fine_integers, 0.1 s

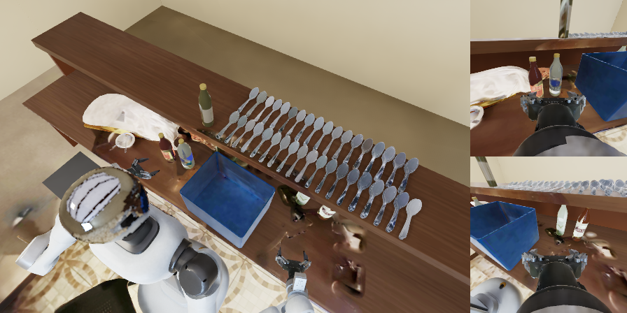R 295 -463 205, 76 30 -58, 37 -93 1, 102. L 316 369 187, 86 -23 -46, -26 -97 0, 102. Camera -18 -346 1373, 44 26 -86, 51 -86 0
29533,-46290,20521,-26070,-5063,-13427,10180,31638,36903,18737,25574,-3345,15474,10180

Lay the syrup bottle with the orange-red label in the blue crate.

29533,-46290,20521,-26070,-5063,-13427,10180,33890,40910,14872,24255,-2944,17365,10180
